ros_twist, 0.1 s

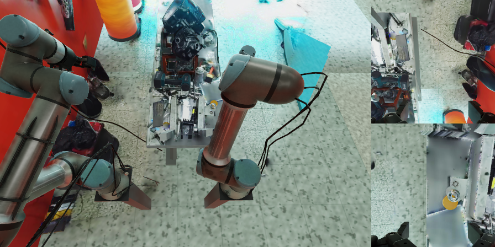R 591 -340 237, 10 6 -99, 1 100 6, 88. L 376 364 616, 46 0 -89, -1 100 -1, 87. Camera -189 -34 1203, 47 -2 -88, -1 -100 2

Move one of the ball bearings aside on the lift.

right_twist: {linear: {x: -0.022, y: 0.102, z: -0.230}, angular: {x: -0.08, y: 0.15, z: 0.02}}
right_gripper: {position: 0.088}
left_twist: {linear: {x: 0.000, y: 0.000, z: 0.000}, angular: {x: 0.00, y: 0.00, z: 0.00}}
left_gripper: {position: 0.087}
